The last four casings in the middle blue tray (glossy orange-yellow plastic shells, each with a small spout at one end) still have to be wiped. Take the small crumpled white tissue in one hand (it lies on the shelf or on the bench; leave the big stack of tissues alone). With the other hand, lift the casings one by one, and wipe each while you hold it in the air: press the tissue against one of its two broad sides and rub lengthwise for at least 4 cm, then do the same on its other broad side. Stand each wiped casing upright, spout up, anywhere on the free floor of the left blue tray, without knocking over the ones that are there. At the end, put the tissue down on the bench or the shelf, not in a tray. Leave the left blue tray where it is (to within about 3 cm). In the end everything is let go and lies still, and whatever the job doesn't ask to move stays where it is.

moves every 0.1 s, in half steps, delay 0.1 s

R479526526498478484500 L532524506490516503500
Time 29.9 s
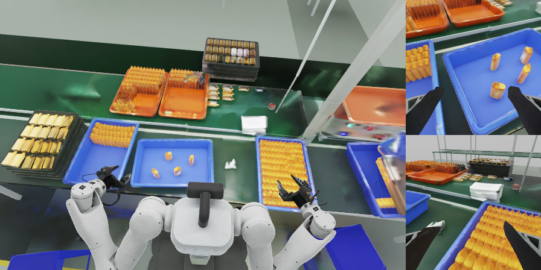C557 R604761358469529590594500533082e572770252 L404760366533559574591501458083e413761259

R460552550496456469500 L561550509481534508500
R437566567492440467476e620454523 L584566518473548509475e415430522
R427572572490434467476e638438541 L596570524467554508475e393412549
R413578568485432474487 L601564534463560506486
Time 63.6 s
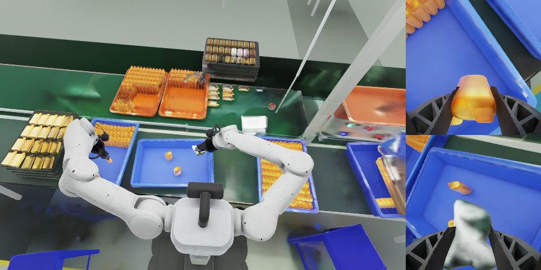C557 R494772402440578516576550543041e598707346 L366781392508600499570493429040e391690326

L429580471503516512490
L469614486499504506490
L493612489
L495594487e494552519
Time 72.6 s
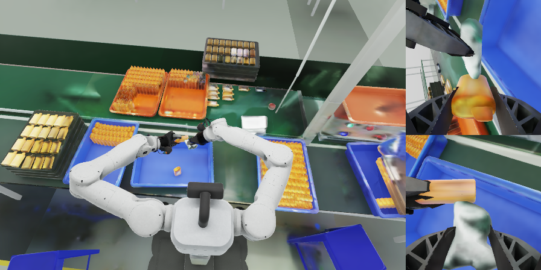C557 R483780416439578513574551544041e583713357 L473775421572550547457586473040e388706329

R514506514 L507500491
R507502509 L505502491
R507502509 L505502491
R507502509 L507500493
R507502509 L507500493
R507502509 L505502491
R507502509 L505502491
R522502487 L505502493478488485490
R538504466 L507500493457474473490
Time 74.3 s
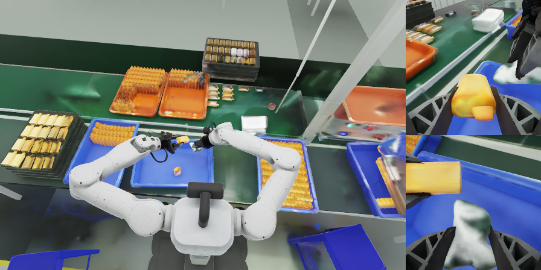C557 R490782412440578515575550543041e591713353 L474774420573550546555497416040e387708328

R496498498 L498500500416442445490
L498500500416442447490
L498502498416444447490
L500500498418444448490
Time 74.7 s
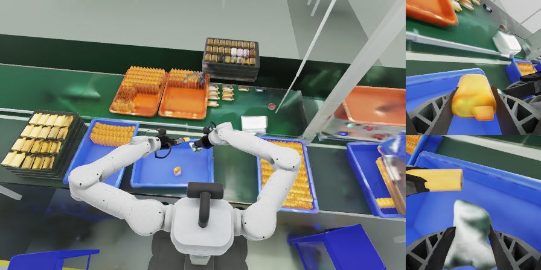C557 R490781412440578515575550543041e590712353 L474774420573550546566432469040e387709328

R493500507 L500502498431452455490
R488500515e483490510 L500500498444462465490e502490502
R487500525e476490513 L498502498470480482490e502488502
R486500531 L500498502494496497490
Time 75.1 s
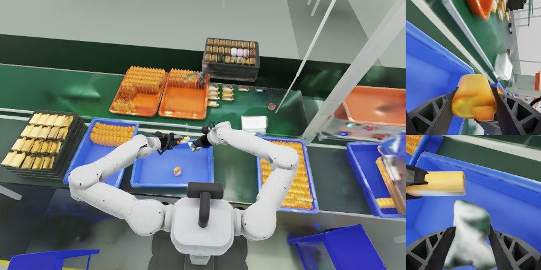C557 R488781413439578515575550543041e588712354 L474775419573550546543414525040e387709328

R484494514
R482488498
R473480487 L504498497
R462472481 L504498497
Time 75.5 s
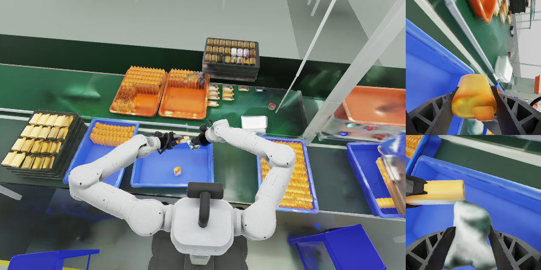C557 R486781415441579515576549542041e585711356 L473775420573551546543414527040e387708328

R458468479 L504500497
R458468479 L502500496
R464470482
R469474486
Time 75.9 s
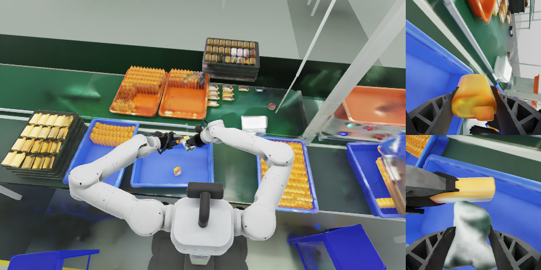C557 R479777411441579515576549543041e583708357 L473774420573550546543414527040e387708328

R481482494
R488486499
R492490501
R492490501
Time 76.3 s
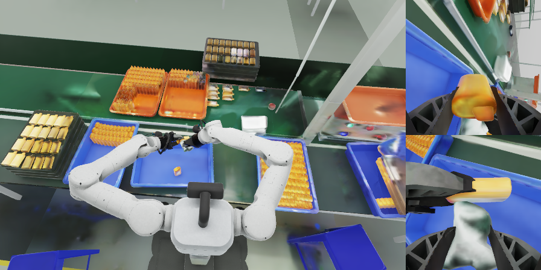C557 R477775409441579515576549543041e583707357 L473774420573550546543414527040e387708327

R492490501
R494490503
R494490503
R492490501
R523492479 L460490499505506505490
R552492454 L420480498509512509490
R579492463 L375490515520520519490
R584490472 L362504522527530523490
R574488485e560512453 L354514523529532528490
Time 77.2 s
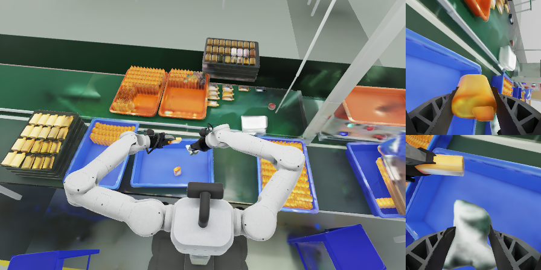C557 R488774403440578515575550543041e593707351 L458773418576553538554416510040e385709323

R562490489e547514459 L357518519527534529490
R531494494 L358518507522534533490
R508498499 L359518497520536537490
R498498498 L363512487515536540490
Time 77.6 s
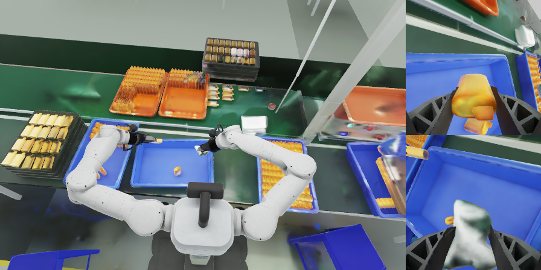C557 R498772401440578515576550543041e601708344 L430776418573563527569431478040e386709326

L363512479511536544490e518470530
L368504472509536545490e515466522
L365502464506536549490
L370498458504534549490
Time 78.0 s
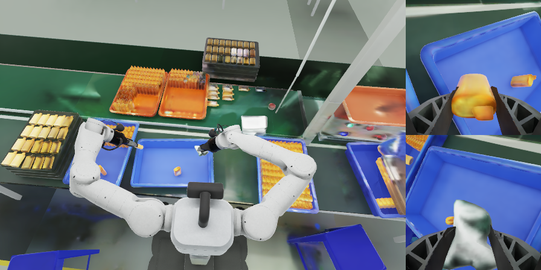C557 R498772401440578515575550543041e601708344 L400780410552585511576460450040e388703329

L373500452500532550490
L377496451500534550490
L377496451502534551490
Re498488500 L389520454501532544490
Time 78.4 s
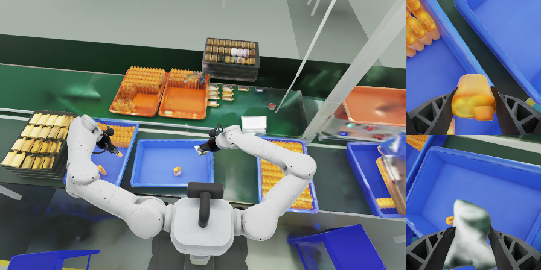C557 R498772401440578515575550543041e601708344 L377781401522597502573484433040e388700327

Re498486500 L400544458501528538490
L441580471499516522490
L481606488501504506490
L495604491
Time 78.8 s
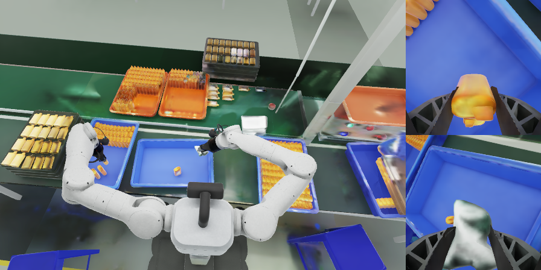C557 R498772401440578515575550543041e601707344 L361792395500600501563501422040e386701323

L495586489
L495560495
L495544495
L494528497
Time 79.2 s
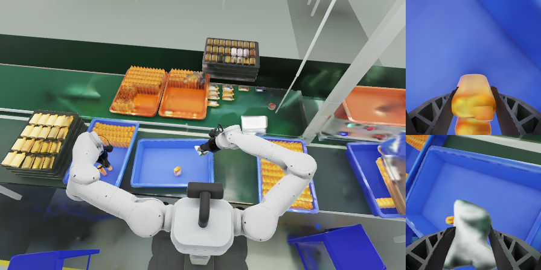C557 R498772401440578515575550543041e601707344 L361808394500600500563500422040e387706328

L496518500
L496508502500500500518
L496502503500502500518
L496502502500502500516
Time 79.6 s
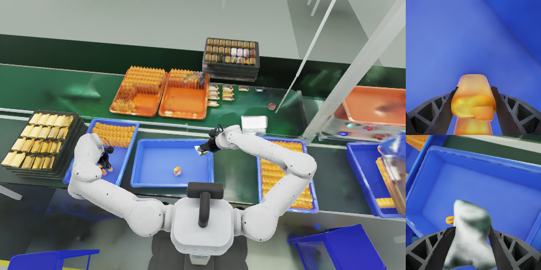C557 R498772401440578515575550543041e601707344 L361811393500600500563500422048e388707330

hold
hold
hold
hold
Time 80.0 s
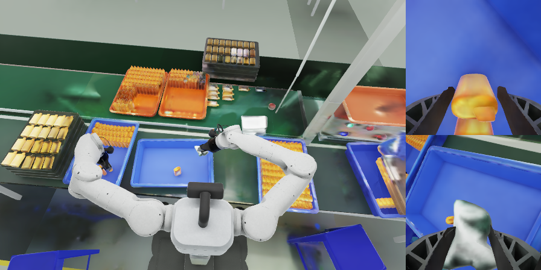C557 R498772401440578515575550543041e601706344 L360811393500600500562500422057e388707330

hold
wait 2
L500456500
L500410500
L515380508504506500500
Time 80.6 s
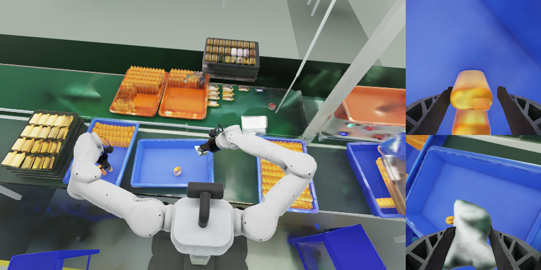C557 R498772401440578515575550543041e601706344 L360806392500600498562498422057e387706328

L531374508506512501500
L580416508506536499500
L618462504506556497500
L640490495502564496500
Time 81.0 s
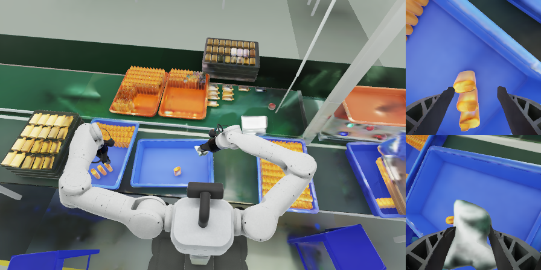C557 R498772401440578515575550543041e601706344 L371787392499600499547500411057e385700319

L638496495502562498500
L638498493502562500500
L636500492500564500500
L634498492500564500500
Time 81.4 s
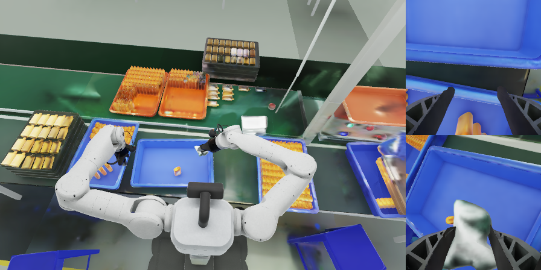C557 R498772401440578515575550543041e601706344 L399787391500600500503500400057e385699317

L634502488500564502500
L637502486500564502500
L635502486498564502500
L635504486498564502500
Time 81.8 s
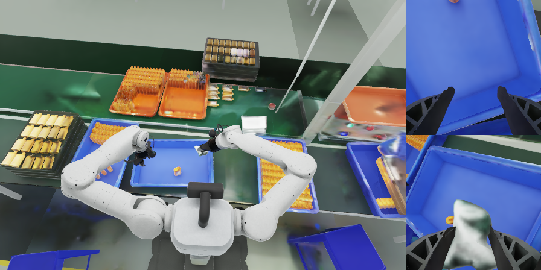C557 R498772401440578515575550543041e601706344 L427786389500600501458501409057e391691326

L635506486500566502500
L631506486500562502500e560482572
L624504487498560502500e564488570
L594524489498546500500
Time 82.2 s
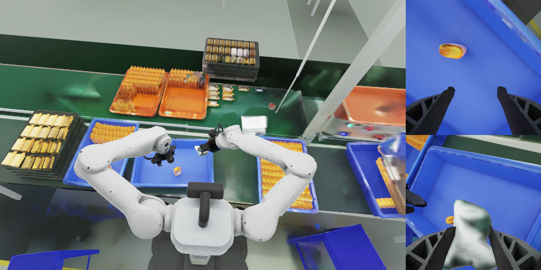C557 R498772401440578515575550543041e601706344 L454786387500600501423500437057e402685339

L561540493500530502500
L527530493500512502500
L510510497
hold
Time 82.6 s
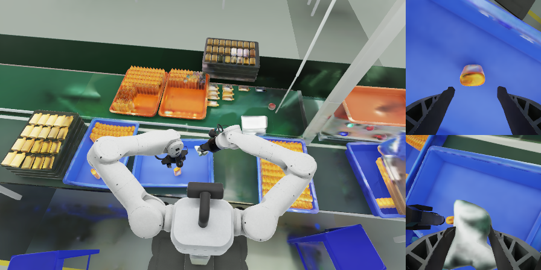C557 R498772401440578515575550543041e601706344 L465791386500600500412500452057e410685348

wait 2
L500518502500496500500
L500536504500490500500
L498556500498492500500
L498568498
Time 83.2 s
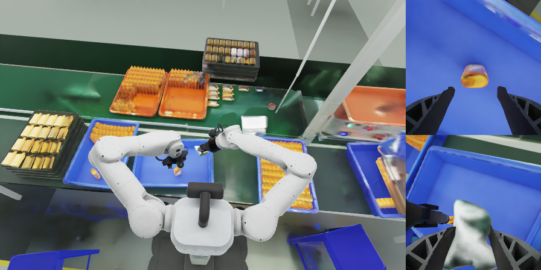C557 R498772401440578515575550543041e601706344 L466797387501600501415501448057e411688350

L497570496
L497566496
L497548496
L497532496
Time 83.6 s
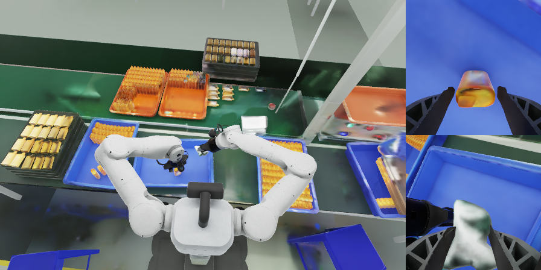C557 R498772401440578515575550543041e601706344 L466808387501600500415501448057e413692354

L498516498500500502460
L498506500500500502460
L498502500500500500460
L498500500500500500460
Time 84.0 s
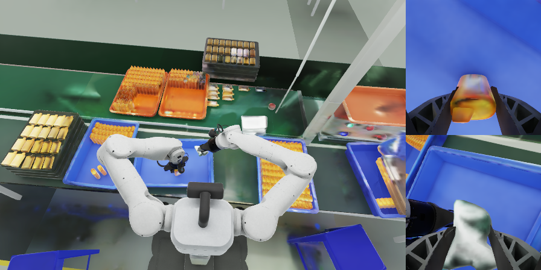C557 R498772401440578515575550543041e601706344 L466811386500600500415500448040e414694355

L498500500500500500460
L498500500500500500461
L498456500
L498410500
L505372509
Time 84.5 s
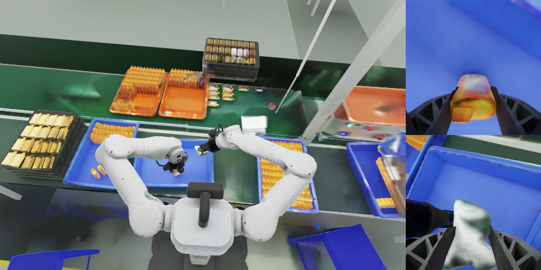C557 R498772401440578515575550543041e601706344 L465804385499600498415498448040e411690352

L505358511
L513380544519500474490
L521408575537500448490e404532414
L517446589542496433490e394576411
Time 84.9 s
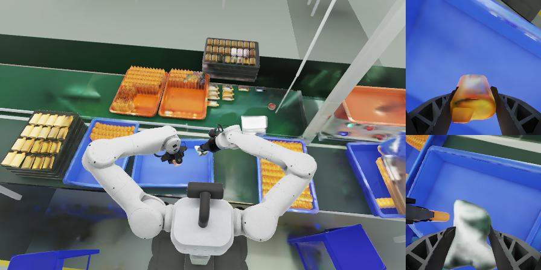C557 R498772401440578515575550543041e601706344 L467783391511599507415513450040e404686342

L521472595543496427490
R471504507 L513488588539496428490
R442506515 L510494584537494430490
R429508518 L504500567529494443490
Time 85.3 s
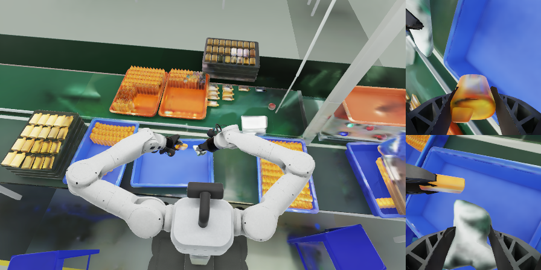C557 R494772402439578515575550543041e598706346 L473774411558573536437569464040e389700329

R429508520 L500506552523496458490
R440508517 L501508528511498479490
R450506514 L500512504
R474502511
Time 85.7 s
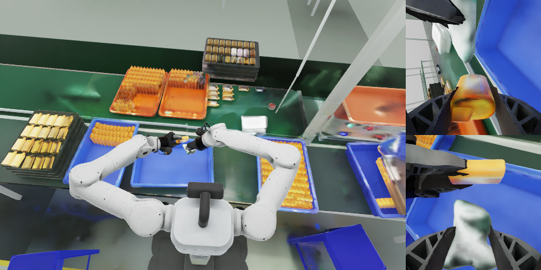C557 R480774405440578515575550544041e588706354 L473775420573551546457586473040e387706329

R491500505
R502502504
hold
hold
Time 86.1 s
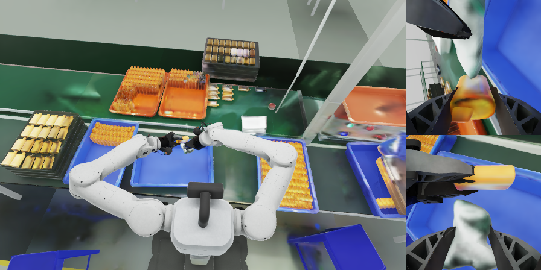C557 R478774405440578515575550543041e585707356 L473775420573550546457586473040e388706329

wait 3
R493500511
R485498522500502500490
R481498524
R483500524
R498506518
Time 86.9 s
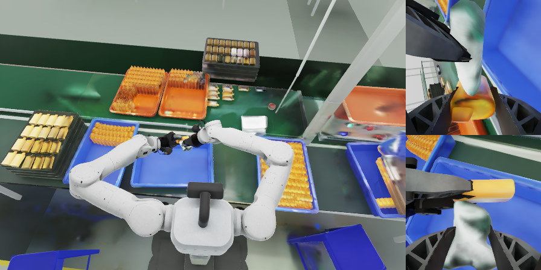C557 R476774410440578516576550543041e582707358 L473775420573550547457586473040e388706329

R512512516 L504498497
R526518519 L507498495
R539526527 L507496495
R545528532 L507498495
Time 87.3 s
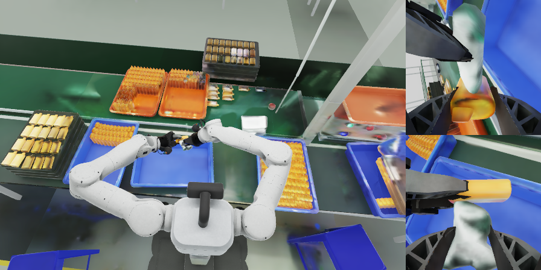C557 R477775412439578514574551544041e581708358 L473775421572551547457586473040e388707329

R544528534 L505500493
R539524529 L505500493
R537522527 L505500495
R526512519 L505500495
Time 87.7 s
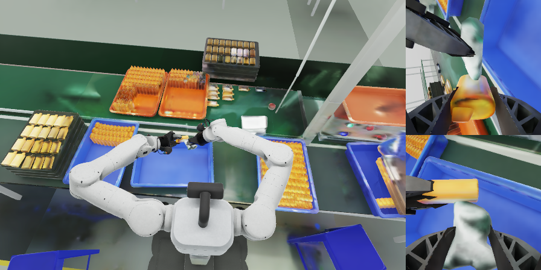C557 R483780415439578514574551544041e583711357 L473775421572550547457586473040e388706329

R514506514 L505500495
R509502509 L505500495
R507502509 L505500495
R507502509 L505500495
R507502509 L505500495
R507502509 L505500495
R507502509 L505500495
R522504489 L505500495480488485490
R536504470 L505500495459474473490
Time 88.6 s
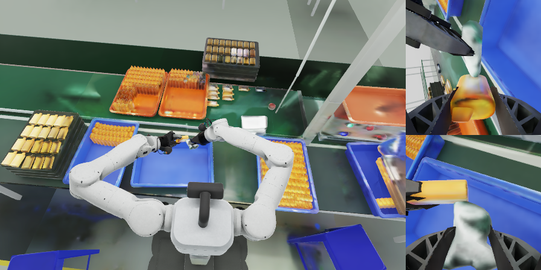C557 R486781416439578515575550543041e585711356 L473774420573550547463586466040e388707329

R526502469 L500502496436458460490
R507498479 L498502500421446452490
R499496490 L498502498416444447490
R500498496 L500500498416444447490
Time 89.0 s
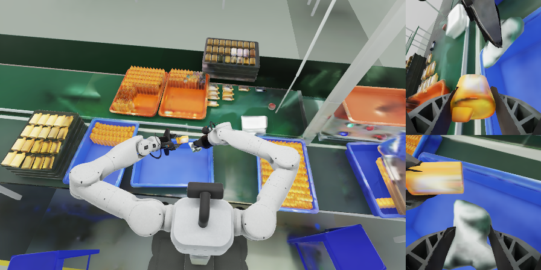C557 R489781412440578516576550543041e589711354 L474774420573550546504565424040e387707329

L498502500416442447490
L498500500416442447490
L498502496416442447490
L500500498416442445490
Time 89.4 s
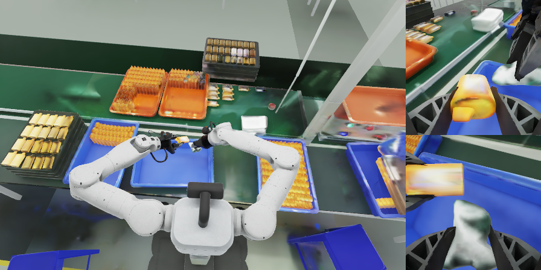C557 R489781412440578516576550543041e590711354 L474774420573550546555497416040e387708328

R500498498 L500502498416442445490
L498502500416442447490
L498502498416444447490e502492502
L500500498418444448490e502490502
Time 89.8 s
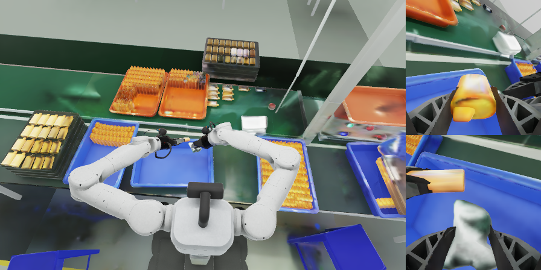C557 R489781412440578515576550543041e589711354 L474774420573550546566432469040e387710327

R493500509 L498500500431452457490
R488500519 L500498498442462463490
R481500524 L500498498470480480490
R481500526 L500500500495496495490
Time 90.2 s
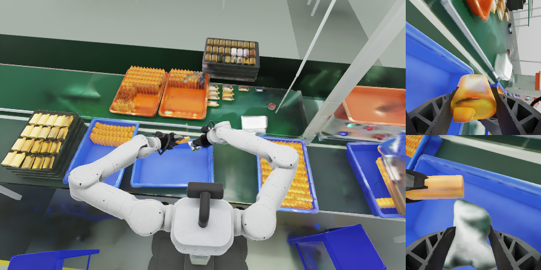C557 R488781414440578516576550543041e588711355 L474775419573550546544413525040e387709328

R478494511
R478488497
R469480486 L507498495
R458470479 L507498495
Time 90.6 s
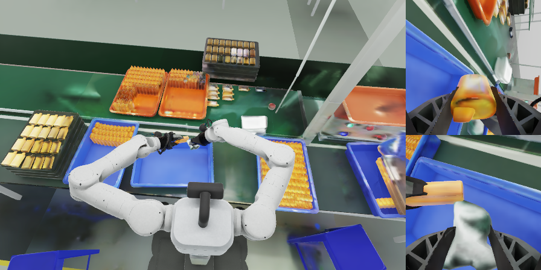C557 R485781416441579516577549541041e584710357 L473775420573550547542413527040e387709328

R451466476 L507498495
R452464478 L507500493
R460470481 L507500493
R466472484 L507500493
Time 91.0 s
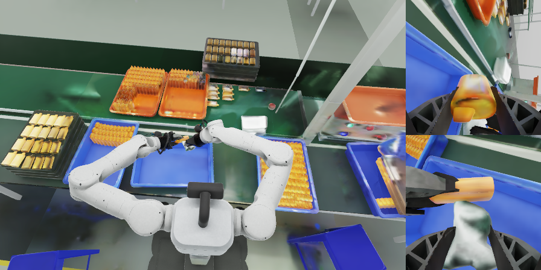C557 R478776411441579515577549542041e582708358 L473774421573550547542413526040e387709328

R477480491 L507502493
R484486496 L505502493
R490490501 L505502493
R490490501 L505502493
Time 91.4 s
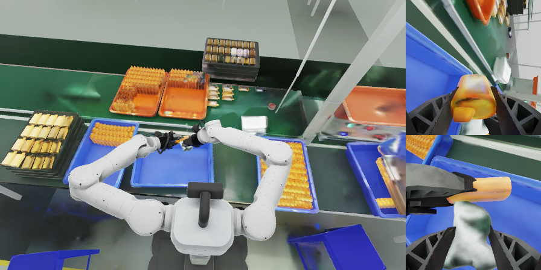C557 R476775410441579515576549542041e582707357 L473774421573550547542413526040e386709327

R490490501 L505502493
R490490501 L505502495
R490490501 L505502495
R490490501 L505502495
R514496482502498500490 L462492495503508504490
R537500462504496500490 L420482496509516509490
R570516472515484494490 L375494517522524517490
R583532480522470489490 L362510528532532522490
R590540491524466485490 L354526525529534528490
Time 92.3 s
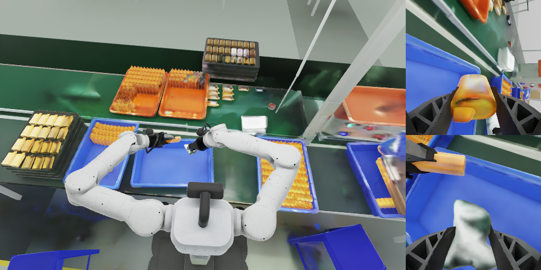C557 R486776405441579517573543553041e590708353 L457773420577551539553415507040e385710324

R591542495524466485490 L357530519527538529490
R591542495524466485490e549522460 L358524509522540535490
R593542497526464485490e545516459 L356524495517542540490e526474550
R590540493524462487490 L355516482514542548490e527464544
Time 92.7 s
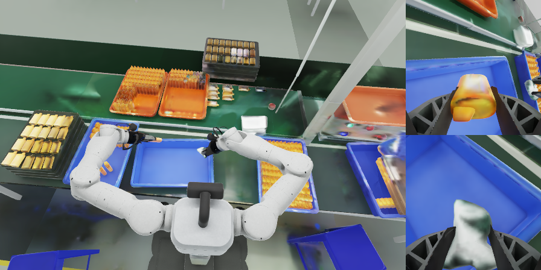C557 R505784405446582518559521578041e600710345 L429778421574562526567430474040e388709330

R593538493520460484490 L356508472509542556490
R596528491518456486490 L365496466507542557490
R599522494516454486490 L368498460503540559490
R602518488508448487490 L373494454501540559490
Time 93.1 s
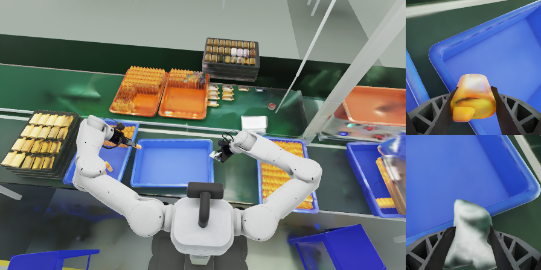C557 R524791403449585514531503595041e607709338 L400782413550586509576461447040e392702335

R601514484501444488490e509504489 L371492450500540563490
R586540492501456488490e502522502 L381510451501538559490
R563566498501466492490 L391528454504536553490
R531582498498482496490 L435574468500520530490
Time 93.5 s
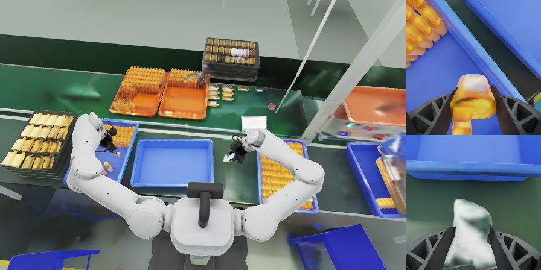C557 R542797400454589499494498600041e608710336 L374784403509600500567494426040e391697332

R512582503 L479606487501506508490
R502572502 L495608489
R502560502 L494592487
R502544502e491532509 L495564493
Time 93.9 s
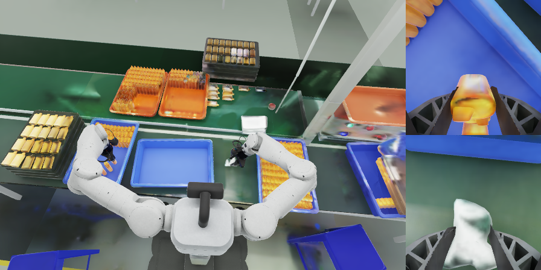C557 R544812401454589496490499599041e605715340 L369802401500600501562501422040e390701332

R502536498e495528505 L497546494
R498522500 L498528498
R500516502 L498518498
R498510502500498500525 L498508502500500502518
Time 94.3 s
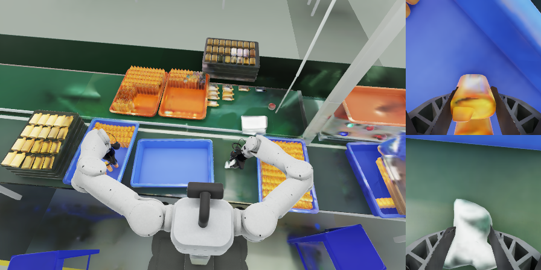C557 R545818401455589496490499600041e604719341 L369811400500600500563500422040e391705335

R500506500500500500525 L498502502500500502518
R500502500498500500521 L498502502500500500516
L498500500
hold
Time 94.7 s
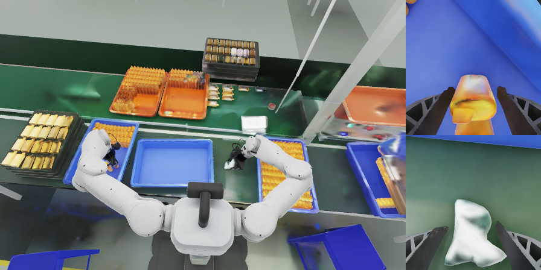C557 R545818401455589496490500599064e604720342 L369811400500600500562500422057e391705336

hold
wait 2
R504480500 L498478500
R508460501 L498456500
R513436506 L500436504
